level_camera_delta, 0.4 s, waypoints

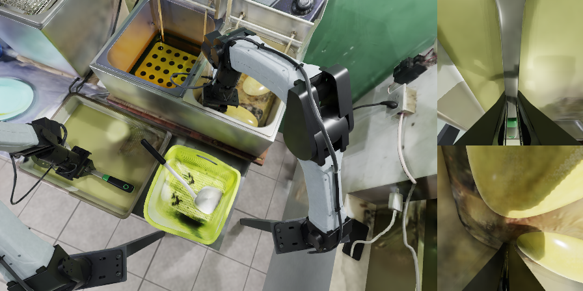R 25 594 301, -21 95 -22, 98 21 -2, 0. L -404 771 150, 17 98 -11, 40 3 92, 16. Camera 801, 7 95 31, 100 -7 0

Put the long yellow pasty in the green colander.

R506503506501501501500 L499515507503499501529
